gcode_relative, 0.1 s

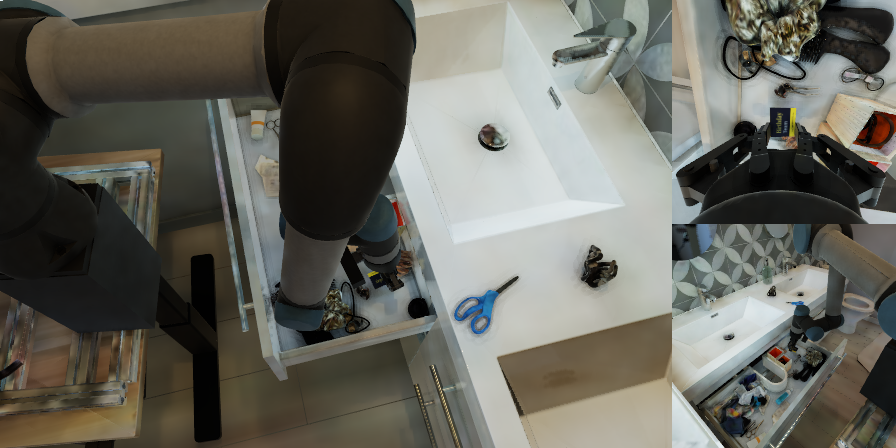R 518 41 -194, 17 3 -99, -35 93 -3, 37. Camera 392 -331 787, 3 45 -89, 100 -6 0

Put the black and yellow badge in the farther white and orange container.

G91 G1 X0.4 Y10.5 Z20.6 A1.4 B-3.9 C-1.9 S27.4
